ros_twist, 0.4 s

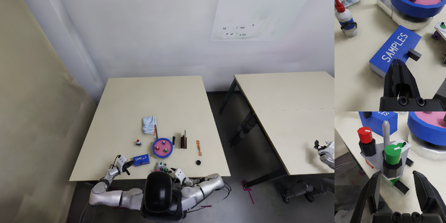R 179 -45 61, 55 76 -34, 81 -59 -2, 45. L 243 218 93, 59 -63 -50, -72 -69 1, 0. Camera -65 -41 1072, 62 1 -79, 0 -100 -2

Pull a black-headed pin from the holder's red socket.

right_twist: {linear: {x: 0.000, y: -0.001, z: 0.000}, angular: {x: 0.00, y: 0.00, z: 0.00}}
right_gripper: {position: 0.044}
left_twist: {linear: {x: 0.000, y: 0.000, z: 0.000}, angular: {x: 0.00, y: 0.00, z: 0.00}}
left_gripper: {position: 0.000}
